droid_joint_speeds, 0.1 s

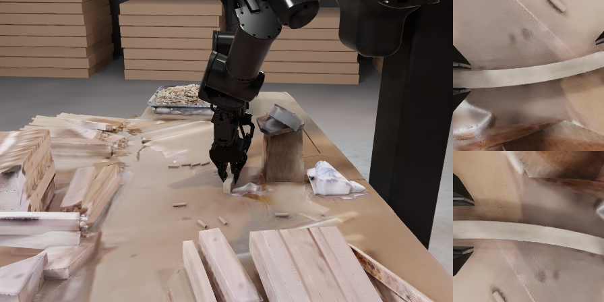R joints 104 -142 -58 -111 -57 46 4, 316 -120 25, 2 19 -98, 100 -6 1, 45. L joints 94 158 43 -95 47 22 -22, 358 71 26, -9 -24 -97, -94 34 0, 19. Camera 509 1227 580, -11 -92 -38, -99 12 0

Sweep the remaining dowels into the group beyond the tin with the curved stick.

[0.00, 0.00, 0.00, 0.00, 0.00, 0.00, 0.00, 0.58, 0.00, 0.00, 0.00, 0.00, -0.03, -0.01, -0.02, 1.00]
